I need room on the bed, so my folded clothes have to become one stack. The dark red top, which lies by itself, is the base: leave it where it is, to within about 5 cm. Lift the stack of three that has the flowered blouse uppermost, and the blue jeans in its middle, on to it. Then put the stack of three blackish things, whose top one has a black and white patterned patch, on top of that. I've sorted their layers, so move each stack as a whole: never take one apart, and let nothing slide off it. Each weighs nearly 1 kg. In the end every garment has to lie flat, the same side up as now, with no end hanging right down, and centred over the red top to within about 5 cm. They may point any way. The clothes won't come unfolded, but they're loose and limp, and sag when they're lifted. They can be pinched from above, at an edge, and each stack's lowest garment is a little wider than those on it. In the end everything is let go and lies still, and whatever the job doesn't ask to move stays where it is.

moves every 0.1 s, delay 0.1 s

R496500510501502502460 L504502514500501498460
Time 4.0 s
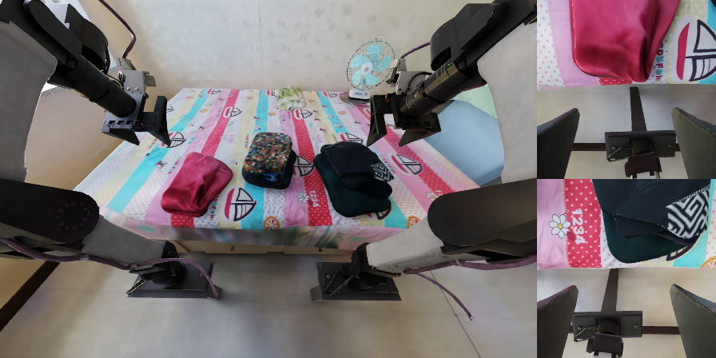C549 R581563340502587549600498499087 L418563339502587549600500497087

R493500520502503504460 L509505529501502495460
R487504536504506508470 L518509551502504492470
R481505548507507510491 L526508565505505488492
R475510550507509513495 L534509570505506486500
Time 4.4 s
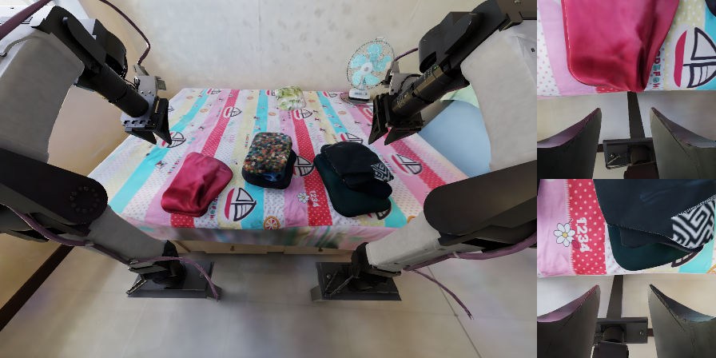C549 R579566347501587550600501497042 L419568350505588547600496495043

R471514549506509515500 L538510569505506484500
R468522545504510516500 L542514567504506483500
R465529541502510517500 L544516564504506483500
R463535538501509518500 L548520560503506483500
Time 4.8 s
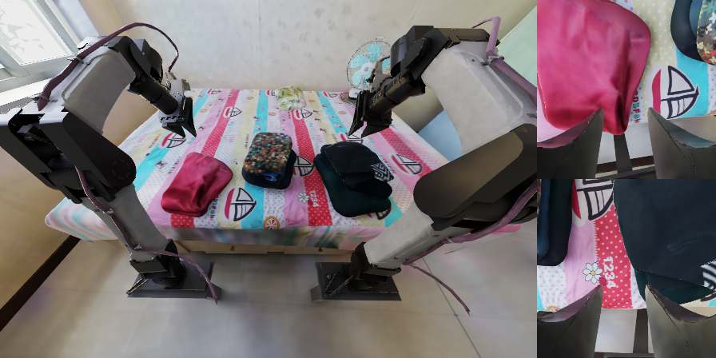C549 R571571365495582558599513490040 L429577373519586547598484490041

R462537535500509518500 L551522558503507483500
R461542531499509518500 L553525553502507483500
R459545527499508518500 L553528550502507483500
R464543519498507516500 L548523539501506485500
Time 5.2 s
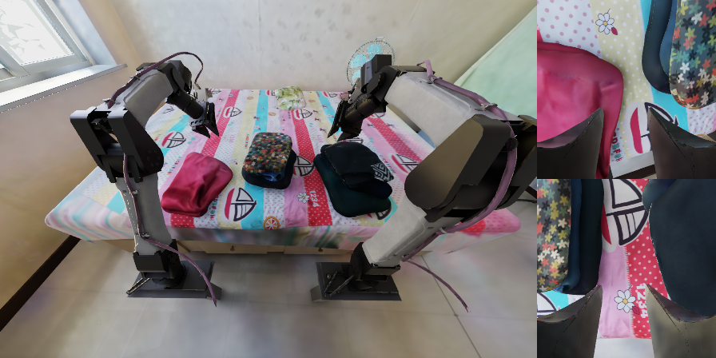C549 R560584378487578561594529483040 L443590392534583545594470484041

R469539512497506514500 L542518530501505486500
R480524506498505510500 L528503519502503490500
R488511502498503506500 L517492511503502493500
R494502501499502504500 L511485507504502495500
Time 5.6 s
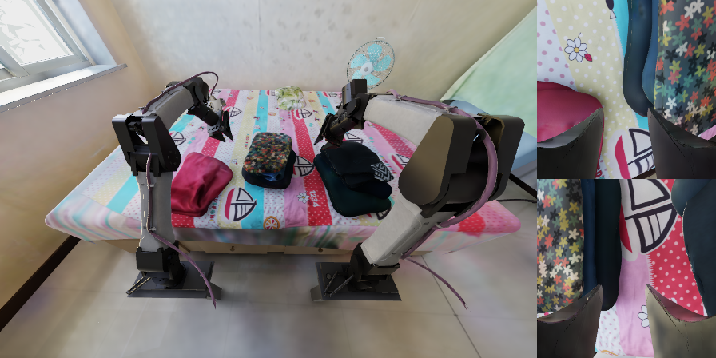C549 R552595382481577561589539477040 L453600400543580541590461482041

R496500502 L509486505504502496500
R496500502 L508489504503502496500
R496500502 L507491503503502497500
R497500502 L506492503502501497500
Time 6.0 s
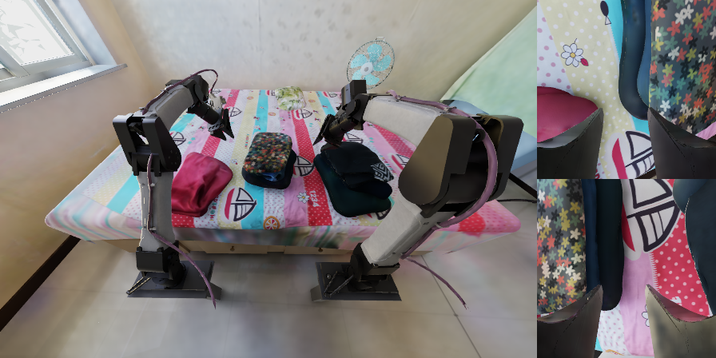C549 R552596382481577561588541476040 L454598401545578543589459480041

R497500501 L505495502
R498500501 L503497502
hold
hold
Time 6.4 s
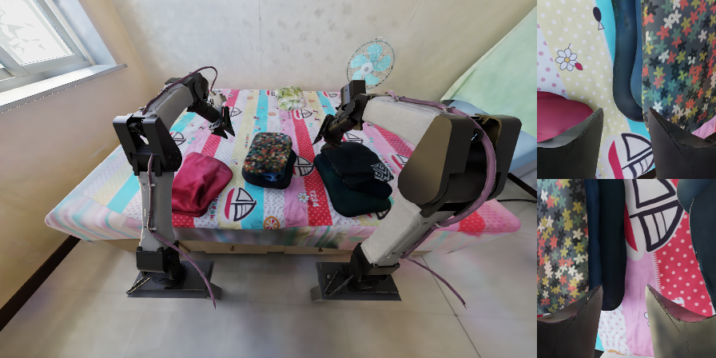C549 R551596382480577561588542476040 L456596401547577544588458479041

hold
hold
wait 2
R495512505 L505513507
R491524510 L511525513
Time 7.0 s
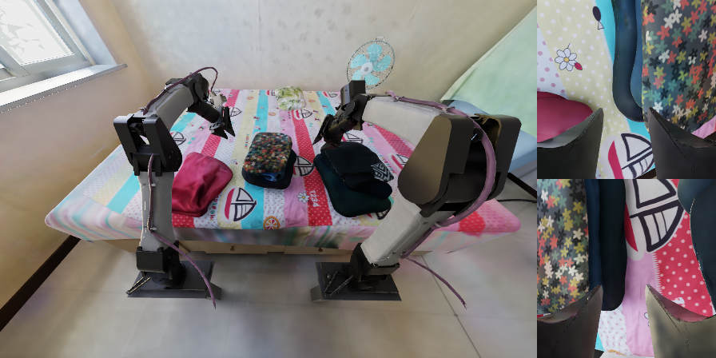C549 R551596383480576561588542477040 L456597402547576544588457479041

R485543512 L519544516499501501500
R482555511497502499500 L523560514495501502500
R479560510497502499500 L525570507493500502500
R479560508497503498500 L524572502493499503500
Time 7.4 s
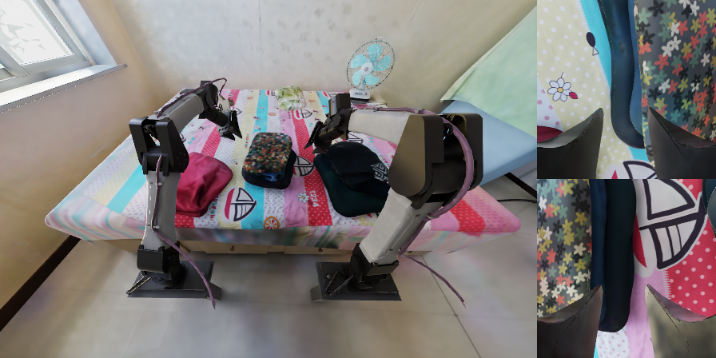C549 R544607389477574563588544480040 L463606409550573547587457474041

R483556505497504498500 L518566494494498503500
R487553502497504498500 L514560490495497503500
R495543499497504498500 L505551489494497503500
R501534498497504498500 L502544486493497503500
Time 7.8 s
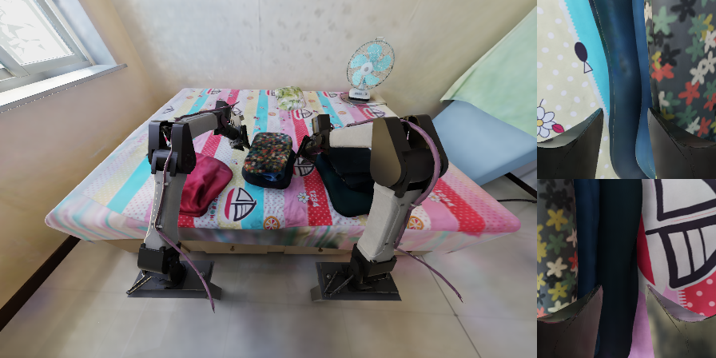C549 R536625392477574563587544480040 L471624411550573546587457474041

R505520498498504498500 L500528490496498503500
R506510498499503498500 L499523489495499503500
R505505498499502498500 L498517491496499503500
R505504498499502497500 L497514492496499502500
